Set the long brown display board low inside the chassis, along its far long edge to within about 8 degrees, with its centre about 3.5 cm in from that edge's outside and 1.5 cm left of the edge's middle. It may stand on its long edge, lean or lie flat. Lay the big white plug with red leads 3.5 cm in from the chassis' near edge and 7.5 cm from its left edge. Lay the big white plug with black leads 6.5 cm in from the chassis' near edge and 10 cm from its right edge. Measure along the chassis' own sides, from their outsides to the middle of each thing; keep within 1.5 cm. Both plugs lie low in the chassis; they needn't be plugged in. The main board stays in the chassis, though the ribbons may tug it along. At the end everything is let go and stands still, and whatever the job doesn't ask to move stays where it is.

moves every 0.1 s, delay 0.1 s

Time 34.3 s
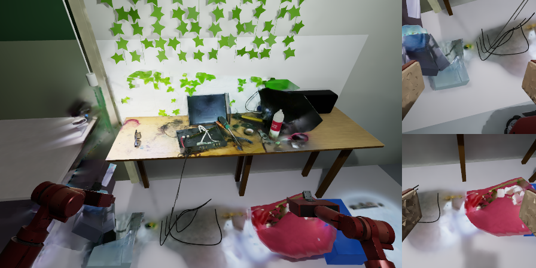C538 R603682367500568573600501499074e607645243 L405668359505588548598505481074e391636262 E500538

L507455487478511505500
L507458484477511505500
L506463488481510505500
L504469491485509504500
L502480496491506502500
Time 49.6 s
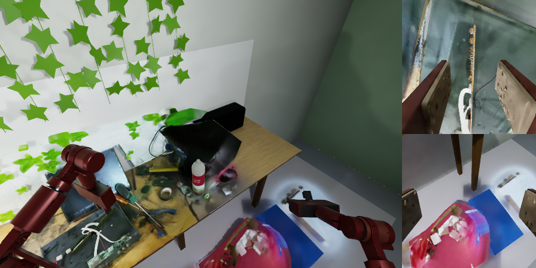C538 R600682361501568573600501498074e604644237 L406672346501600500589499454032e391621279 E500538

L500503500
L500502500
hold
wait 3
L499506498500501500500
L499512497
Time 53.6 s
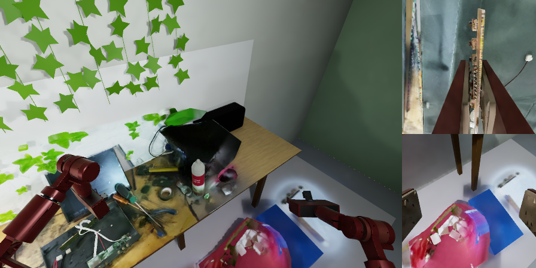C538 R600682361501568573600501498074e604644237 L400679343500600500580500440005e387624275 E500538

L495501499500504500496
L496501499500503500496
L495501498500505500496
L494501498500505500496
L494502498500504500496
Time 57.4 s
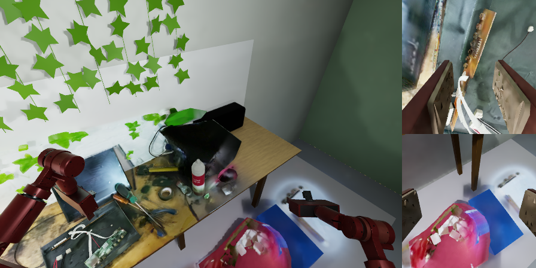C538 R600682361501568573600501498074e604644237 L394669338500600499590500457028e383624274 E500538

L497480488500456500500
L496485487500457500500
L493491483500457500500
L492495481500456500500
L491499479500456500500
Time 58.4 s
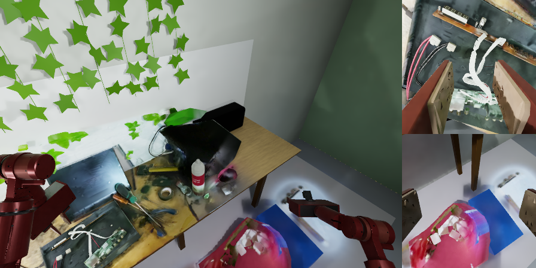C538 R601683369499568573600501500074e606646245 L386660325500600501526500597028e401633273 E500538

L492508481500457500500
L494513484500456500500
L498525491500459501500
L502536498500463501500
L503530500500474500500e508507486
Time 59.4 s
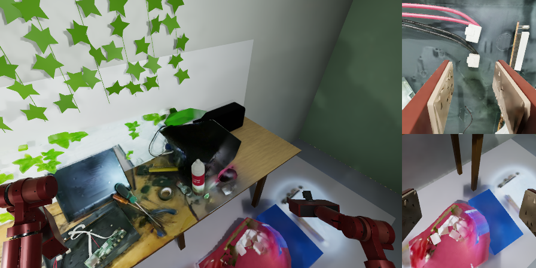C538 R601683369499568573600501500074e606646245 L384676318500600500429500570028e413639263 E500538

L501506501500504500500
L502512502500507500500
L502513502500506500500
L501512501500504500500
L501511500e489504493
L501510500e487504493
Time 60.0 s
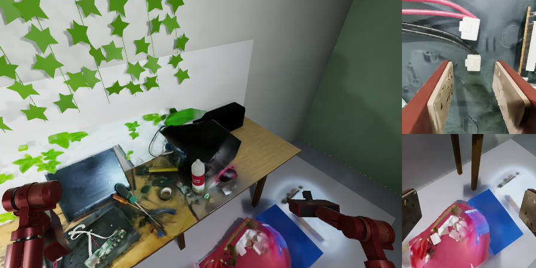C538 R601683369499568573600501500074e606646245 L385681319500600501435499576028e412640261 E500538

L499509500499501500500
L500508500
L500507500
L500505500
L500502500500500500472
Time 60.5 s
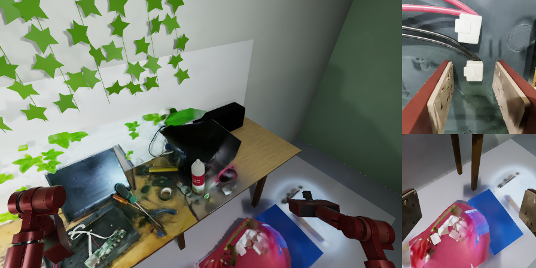C538 R601683369499568573600501500074e606646245 L385685319500600500436500577028e409641259 E500538

L500500500500500500472e494501498
L500500500500500500490e494501498
L500500500500500500490
L500500500500500500490
L500494500
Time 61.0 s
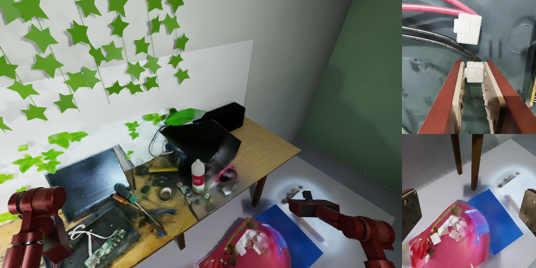C538 R601683369499568573600501500074e606646245 L385686319500600500436500577012e408642258 E500538

L500488500
L500490501
L500490501
L500488500e492499503
L500491500e490499501
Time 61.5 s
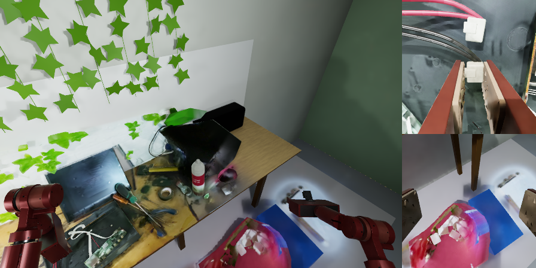C538 R601683369499568573600501500074e606646245 L385682318500600499436501577012e408641259 E500538

L500496500
hold
hold
hold
hold
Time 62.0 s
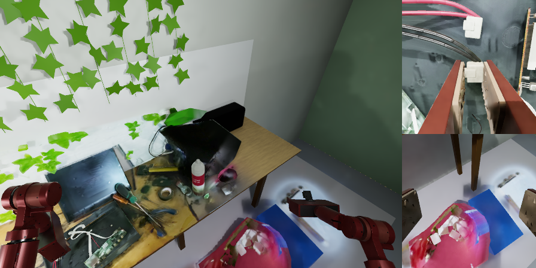C538 R601683369499568573600501500074e606646245 L385680318500600499436501577012e406641260 E500538

hold
L513495494500499500490
L526490488500498500490
L534491489500498500490
L537493491500497499490
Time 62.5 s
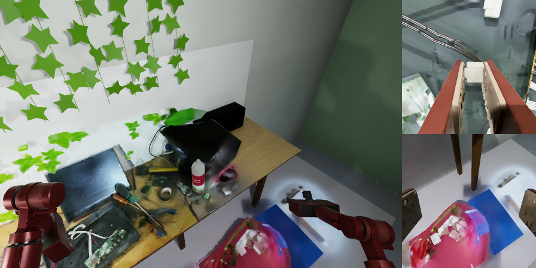C538 R601683369499568573600501500074e606646245 L392676316500600500434500575012e410641259 E500538

L539496496500497499490e516500493
L538499501e511500495
L536502507500499500490
L536504513500498500490
L529505517500491500490
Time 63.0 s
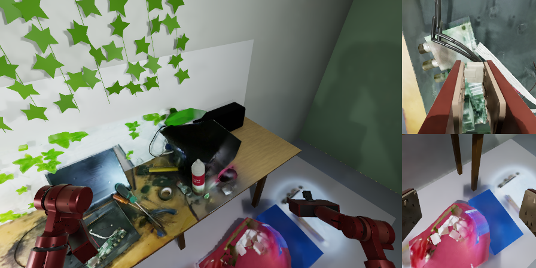C538 R601683369499568573600501500074e606646245 L412676316500600499431501572012e419640257 E500538

L519506519500485500490e503495510
L504506515500482500490e496497509
L490505511500479500490
L491507507500484500490
L495509504500491501490
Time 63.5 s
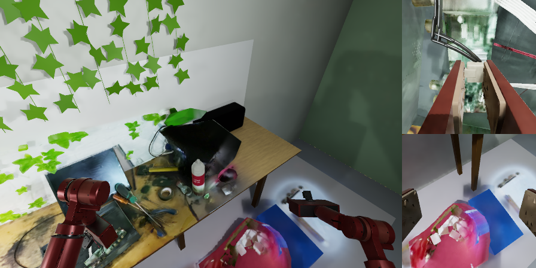C538 R601683369499568573600501500074e606646245 L417679323500600499412501548012e423638261 E500538

L498511502500496501490
L500512500
L500507500500500500514
L500502500500500500509e505499499
Le505499499
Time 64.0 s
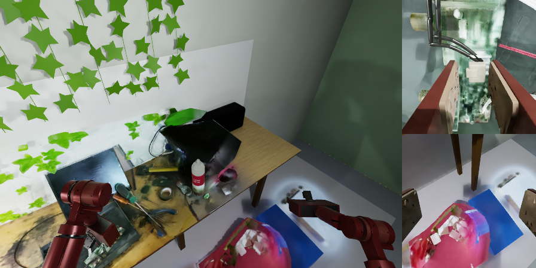C538 R601683369499568573600501500074e606646245 L415683325499600500409499542023e423638260 E500538

hold
hold
hold
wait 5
L501486499
L501471499
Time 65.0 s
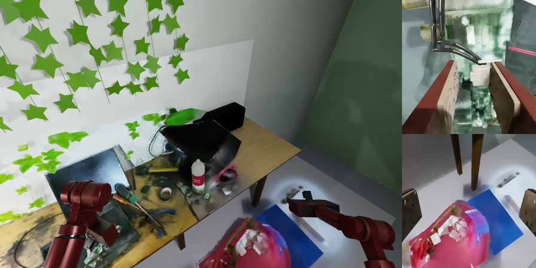C538 R601683369499568573600501500074e606646245 L415683324499600499409500542021e423638260 E500538

L491471492500504500507
L482475485500508499507
L471487476500511500500
L464496470500514500500
L458500476500512500500
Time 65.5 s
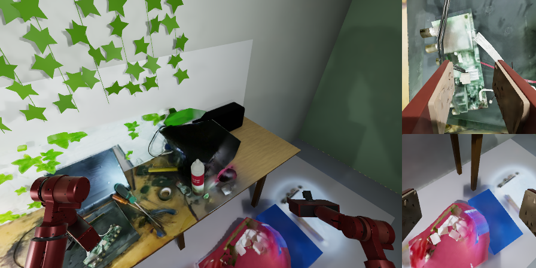C538 R601683369499568573600501500074e606646245 L407671317500600500416500555028e418639261 E500538

L454502484500510500500
L452504497500505500500
L451505508
L469507507500509500500
L487509503500518500500
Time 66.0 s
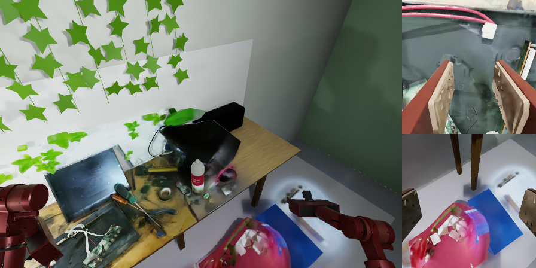C538 R601683369499568573600501500074e606646245 L381673313500600500427500569028e401642258 E500538

L495508501500515500500
L498505500500509500500
L500503500500504500500
hold
hold
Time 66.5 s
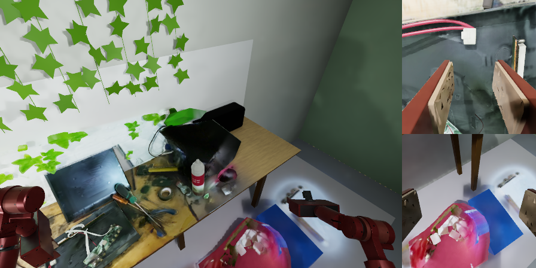C538 R601683369499568573600501500074e606646245 L381675314500600501439500580028e397642256 E500538

hold
L498505497
L496510494
L495511493
L495511494
L497507496
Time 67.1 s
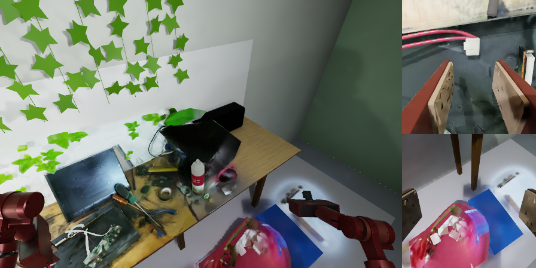C538 R601683369499568573600501500074e606646245 L379679312500600501440500580028e396643253 E500538

L499507498
L500509499500499500500
L499509498
L499509499
L500505499
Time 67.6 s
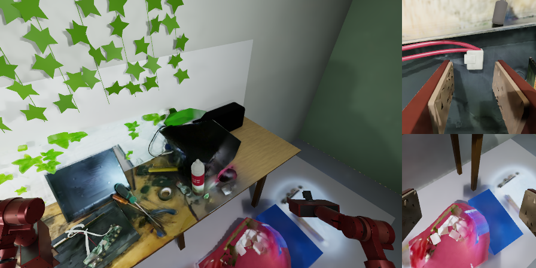C538 R601683369499568573600501500074e606646245 L379684311500600501439500580028e396644250 E500538

L500504499
L500506500
L500505500
L500502500500500500473
L500500500500500500473
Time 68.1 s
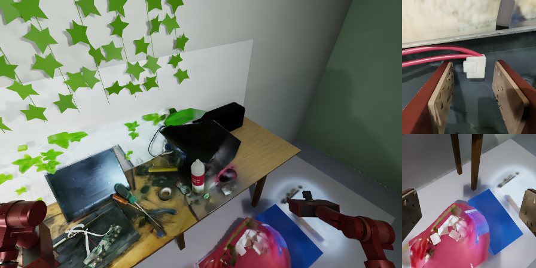C538 R601683369499568573600501500074e606646245 L378686311500600501439500580020e396644249 E500538

L500500500500500500489
L500500500500500500489
L500500500500500500489
L500494500
L500488500
L500487500
L500487500
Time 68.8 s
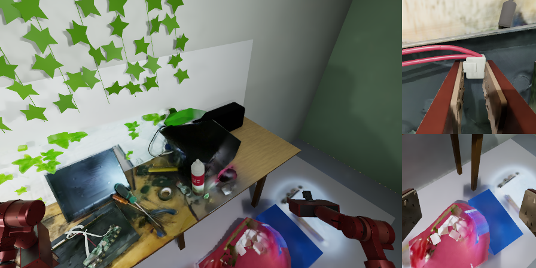C538 R601683369499568573600501500074e606646245 L378684309500600499439501579013e396644249 E500538

L500492501
L500498501
hold
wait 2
L506498499500512500490
L512496497500525500490
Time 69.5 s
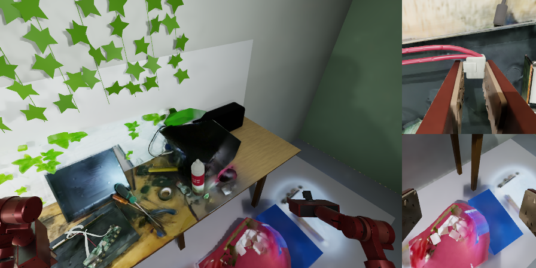C538 R601683369499568573600501500074e606646245 L379681310500600500442500582013e395644251 E500538

L515496495500532500490
L517496495499537500490
L517497495499539500490
L515498495500539500490
L513499495500538500490
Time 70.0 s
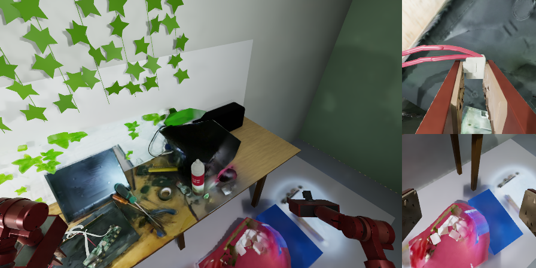C538 R601683369499568573600501500074e606646245 L388678308500600500513500599013e389643248 E500538

L512500495500537500490
L512500495500538500490
L512500494500538500490e490498497
L511501494500538500490e489497497
L510501495500538500490
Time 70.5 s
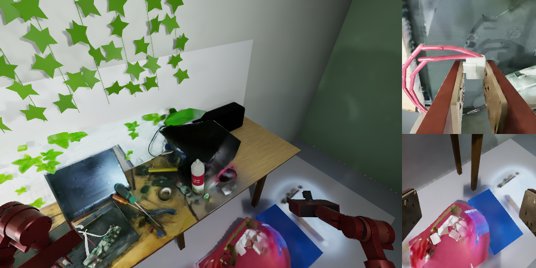C538 R601683369499568573600501500074e606646245 L394678306500600501572500569013e382642246 E500538

L507501495499538500490
L505501494499538500490
L503500495500538500490
L502501495500538500490
L502502494500538500490
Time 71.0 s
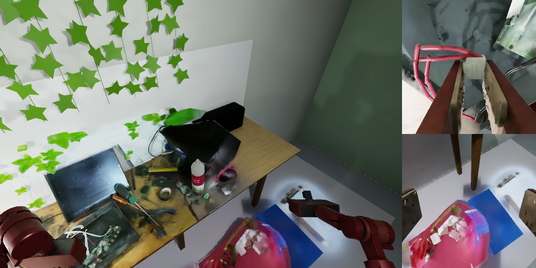C538 R601683369499568573600501500074e606646245 L398678303500600500600500501013e372638245 E500538

L502502494500538500490
L503504495500536500490e488494499
L504506496500534500490e491495499
L504505497499525500490
L502504498499516500490
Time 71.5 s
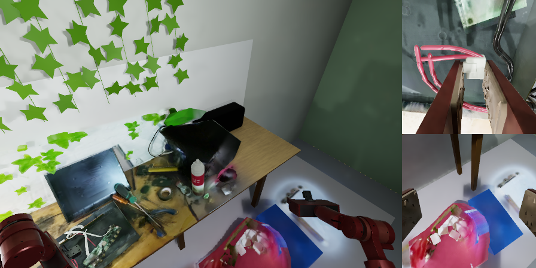C538 R601683369499568573600501500074e606646245 L400680300500600500578500437013e364634245 E500538

L501502499500508500490
hold
hold
hold
L500502500
L500504501
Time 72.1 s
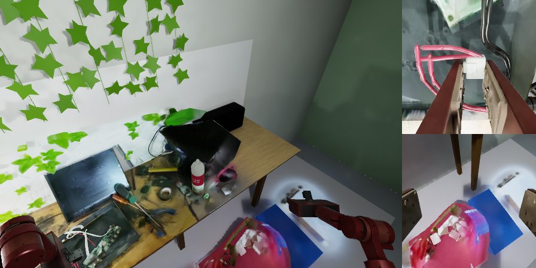C538 R601683369499568573600501500074e606646245 L400681300500600499571499429013e363633245 E500538

L500504501
L500503501
L500503500
L500503500
L500502501
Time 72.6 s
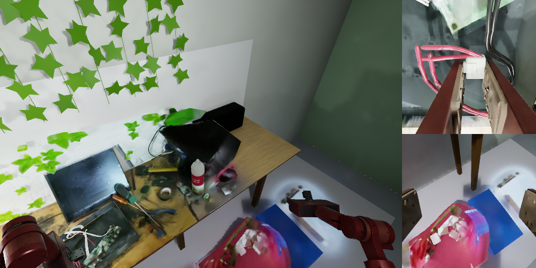C538 R601683369499568573600501500074e606646245 L400682301500600500571500429013e363633245 E500538

L500502500
L501502500
L500503500
L500503500
L500502500e505504496
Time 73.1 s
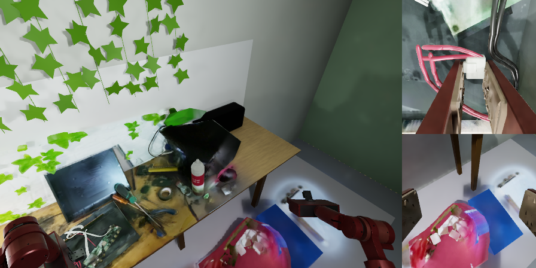C538 R601683369499568573600501500074e606646245 L400683301500600500571500429013e363633245 E500538

L500502500e505504496
L501503499
L500503500
hold
hold
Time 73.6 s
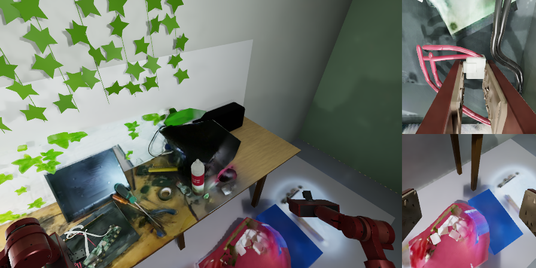C538 R601683369499568573600501500074e606646245 L400685301500600500571500429013e364634244 E500538

hold
hold
L500500500500499500514
L500500500500499500508
hold
hold
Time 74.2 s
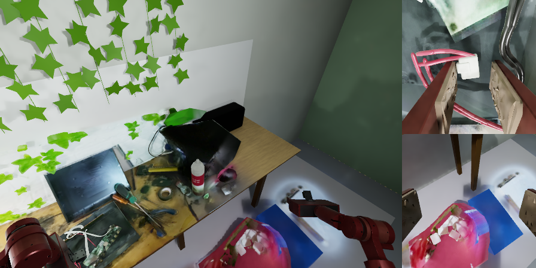C538 R601683369499568573600501500074e606646245 L400685301500600500571500429022e364634244 E500538

hold
hold
hold
L500485500
L500469500
L500462502501500498539
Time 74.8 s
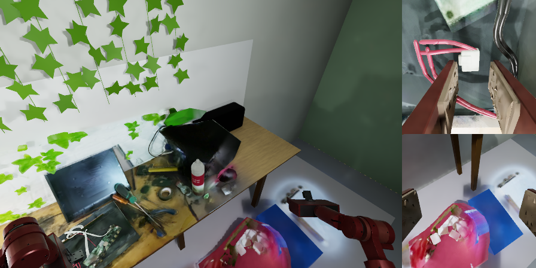C538 R601683369499568573600501500074e606646245 L400681300499600499571500430021e364634244 E500538

L499459504503500497539
L498455511508500493514
L496452517512500489500
L494456518513500488500
L494460518512501487500e495499500
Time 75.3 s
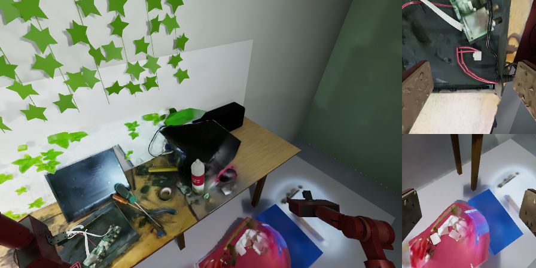C538 R601683369499568573600501500074e606645245 L399658305513598512571500430060e362631249 E500538

L496472513508500491500e500501501
L499482508505500494500
L499492503503500498500
L500498501
hold
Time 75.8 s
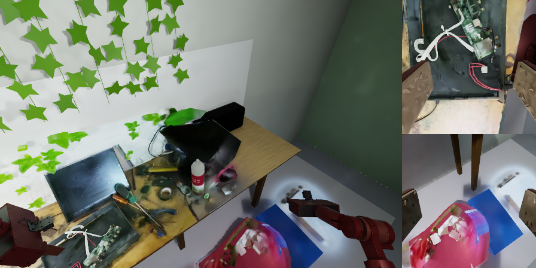C538 R601683369499568573600501500074e606646245 L397647310524594524571499429060e360631249 E500538

hold
hold
hold
hold
hold
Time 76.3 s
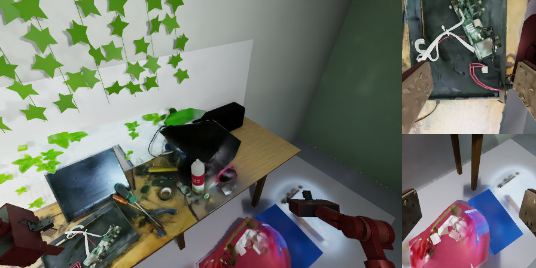C538 R601683369499568573600501500074e606646245 L397647310524594524571500430060e360631249 E500538

hold
hold
hold
hold
hold
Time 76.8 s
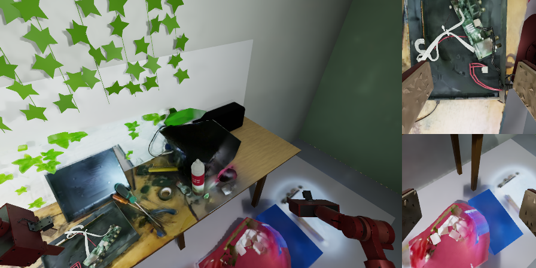C538 R601683369499568573600501500074e606646245 L397647310524594524571500430060e360631249 E500538

hold
hold
hold
hold
hold
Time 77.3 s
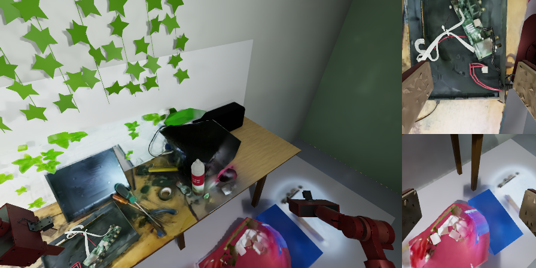C538 R601683369499568573600501500074e606646245 L397647310524594524571500430060e360631249 E500538

done
